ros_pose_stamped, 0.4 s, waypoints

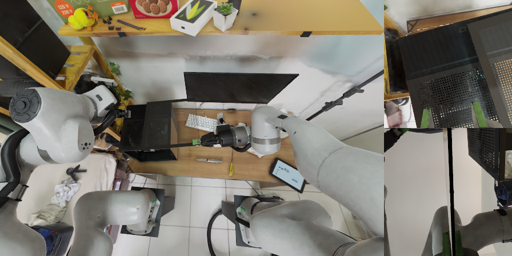R 272 27 385, -19 98 -2, 0 -2 -100, 5. L 357 349 458, 47 1 -88, -1 -100 -2, 44. Camera 66 3 971, 43 7 -90, 8 -100 -4
right_pose: {position: {x: 0.2718, y: 0.0275, z: 0.3852}, orientation: {x: -0.710, y: -0.067, z: 0.071, w: 0.697}}
right_gripper: {position: 0.0053}
left_pose: {position: {x: 0.3571, y: 0.3489, z: 0.4579}, orientation: {x: -0.970, y: 0.007, z: -0.244, w: 0.007}}
left_gripper: {position: 0.0442}

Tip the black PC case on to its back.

right_pose: {position: {x: 0.2757, y: -0.0256, z: 0.4027}, orientation: {x: -0.704, y: -0.065, z: 0.065, w: 0.704}}
right_gripper: {position: 0.0003}
left_pose: {position: {x: 0.3483, y: 0.3187, z: 0.4576}, orientation: {x: -0.967, y: 0.018, z: -0.246, w: 0.057}}
